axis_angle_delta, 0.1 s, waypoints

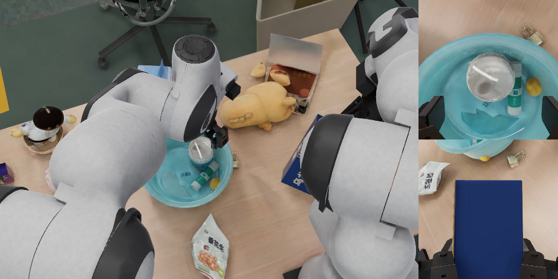R 269 -351 192, -2 67 -75, 72 -50 -47, 38. L 394 -87 157, -1 -1 -100, -88 -47 2, 80. Camera -88 71 1219, 39 -15 -91, -35 -94 0

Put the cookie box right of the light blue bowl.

right position: -1.8 -1.3 -0.3; rotation: -0.68 -0.52 0.51 13.4; gripper: 0.0
left position: 0.0 0.1 -6.5; rotation: 0.41 -0.77 0.49 1.3; gripper: 8.0
